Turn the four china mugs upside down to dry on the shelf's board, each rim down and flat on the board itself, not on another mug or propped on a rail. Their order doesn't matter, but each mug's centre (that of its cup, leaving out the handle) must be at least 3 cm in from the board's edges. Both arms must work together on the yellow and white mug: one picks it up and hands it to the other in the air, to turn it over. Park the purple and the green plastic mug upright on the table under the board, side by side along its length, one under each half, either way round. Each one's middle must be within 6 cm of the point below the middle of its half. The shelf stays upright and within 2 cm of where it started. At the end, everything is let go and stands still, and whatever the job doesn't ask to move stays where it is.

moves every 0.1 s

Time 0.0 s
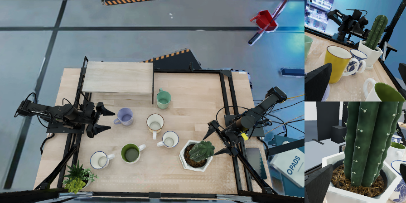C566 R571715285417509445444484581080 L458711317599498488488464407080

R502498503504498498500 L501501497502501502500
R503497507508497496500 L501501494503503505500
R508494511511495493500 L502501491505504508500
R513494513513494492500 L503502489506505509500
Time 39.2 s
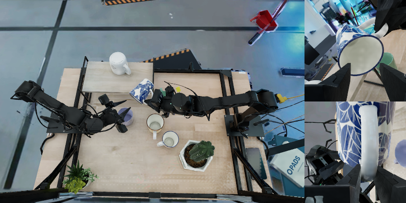C566 R494687335410529532531595500014 L476689333577521561544552427034

R483503510514496494490 L490516497488504502505
R481503511515495493490 L485520494489503501506
R480504513517495493490 L482521490489502500500
R480505514517495493490 L481523488489501499506
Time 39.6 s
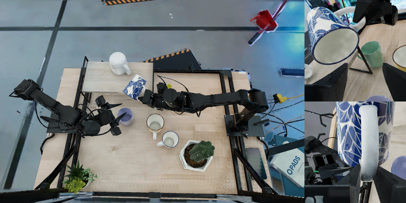C566 R486689339410531531539590522014 L469697329579530554541539418042

R480506516518495492490 L481522490490500499500
R481506516518494492490 L482522492491500501500
R481506515518494492490 L483521493491499501500
R481507515517494493490 L484520494492498501500
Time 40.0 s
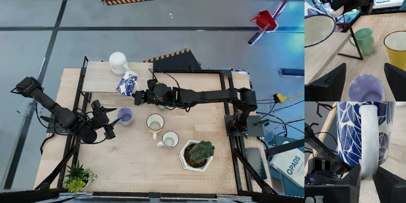C566 R478692345411533531545577546014 L462706326578537551542528414045

R482508516517494493490 L485520494492498501500
R482509517518494492490 L485519496493498502500
R483509517518494492490 L484520496493498502500
R483509517518494492490 L484519496494498501500
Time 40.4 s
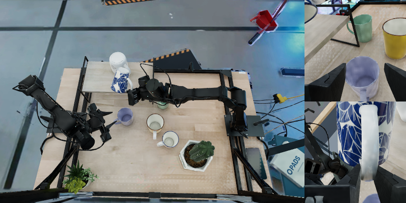C566 R471696351412535530546558567014 L456713324576543549545520413045

R483511517517494492490 L484518495494498501500
R484511518517493493490 L485517494494499501500
R484510519517493493490 L485517495494499500500
R485510518517493493490 L485517494494499501500
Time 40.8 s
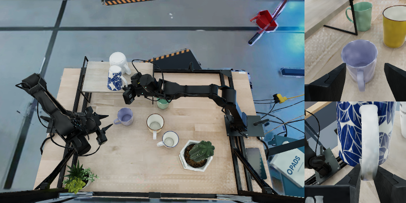C566 R465701359412537530543536582014 L450720321575547547547513412045

R485509517517494493490 L484516494494499501500
R486510517516494494490 L484516494493498501500
R488510516514494495490 L484516494493498501500
R490510514512494495490 L487518497494498502500
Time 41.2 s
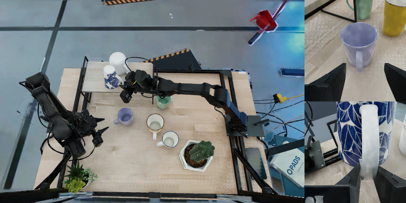C566 R460706365413539529537515592014 L444726319573552544549505413045

R491510512510495496490 L490519499495498502500
R493508508508497497490 L494516500496498502500
R496509505505498499490 L498509501497499501500
R498508503503498499490 L502505503
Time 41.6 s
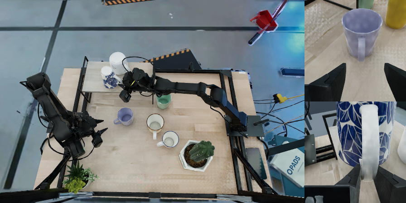C566 R458710368412539528533505594014 L442731319571556543551501414045

R498508502 L503503502
R499507503502500499490 L502503501
R499505501 L501502501
R499504501502499500490 L501502502
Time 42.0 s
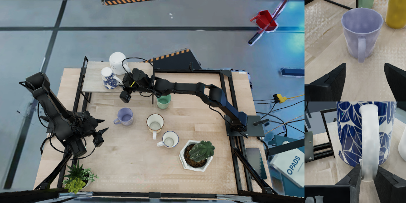C566 R457713368413539528532503595014 L443732319571556543551501414045

R499505501 L501502501
R499505502 L501502501
R499504501501500500490 L501502501
R499503500
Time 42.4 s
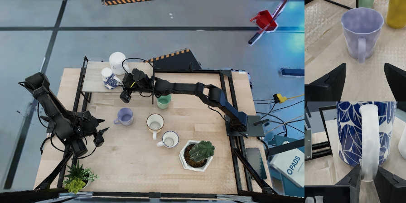C566 R457715369412539528532501595013 L443733320571556543551501414045

hold
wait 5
R500502500
R500504499
R501506499500499499490
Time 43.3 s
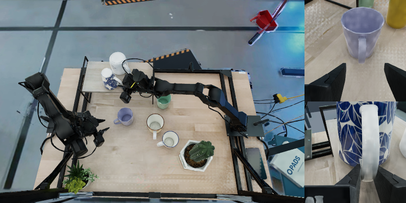C566 R457715369412539528531501595013 L443733320571556543551501414045

R500506499
R500506499
R500506499
R500505499
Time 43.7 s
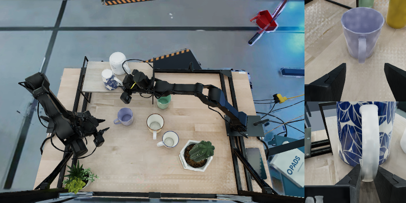C566 R457717369412539528531501595013 L443733320571556543551501414045

R500505500
R500507499
R500507499
R500508499
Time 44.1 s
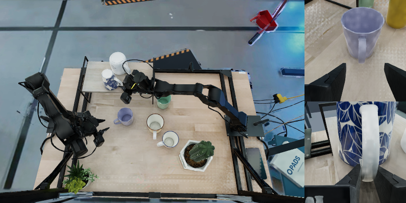C566 R457717369412538528531501595013 L443733320571556543551501414045

R501509499
R501511499
R500511499
R500511499
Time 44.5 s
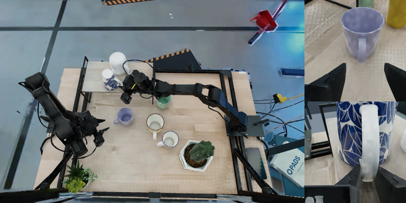C566 R457717369411536528531501595013 L443733320571556543551501414045

R500500500500500500490
R500500500
R500504500
R500504500
